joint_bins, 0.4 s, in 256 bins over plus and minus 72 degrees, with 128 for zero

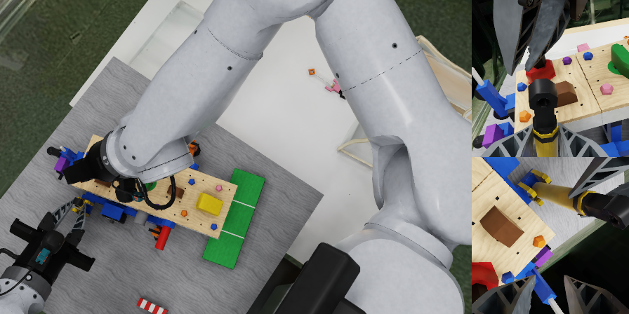R joints 18 -66 -48 -109 5 26 17, 452 -1 298, 52 33 -79, 31 78 54, 20. L joints 51 -37 -25 -89 -30 -7 -39, 430 59 271, 24 -84 -48, -96 -13 -25, 16. Camera 124 22 1240, 13 -19 -97, -83 -56 0

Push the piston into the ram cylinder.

128 128 128 128 128 128 128 61 139 136 131 111 155 120 158 0
